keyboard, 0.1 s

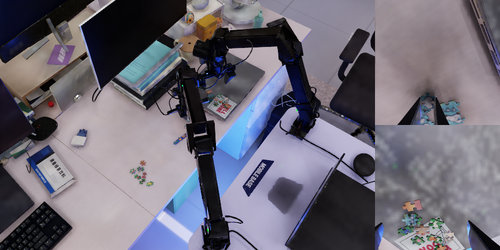R 113 1156 948, 2 100 0, 94 -2 34, 87. L 3 1200 819, -1 100 1, 93 1 37, 14. Camera 1219, 0 84 55, 100 0 0

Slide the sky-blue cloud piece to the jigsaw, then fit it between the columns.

L> d1 r1 s2 q2 x5
